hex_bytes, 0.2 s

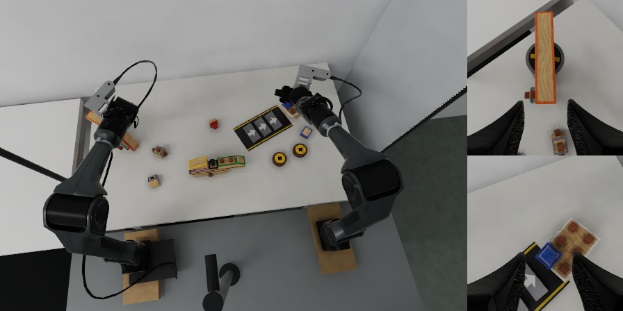R 193 777 528, 1 83 55, 98 11 -19, 53. L -381 725 387, -45 85 26, 50 0 86, 49. Camera 908, -2 93 37, 100 2 0

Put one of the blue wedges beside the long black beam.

7008F280B7646FB9337248008008008008008007B7
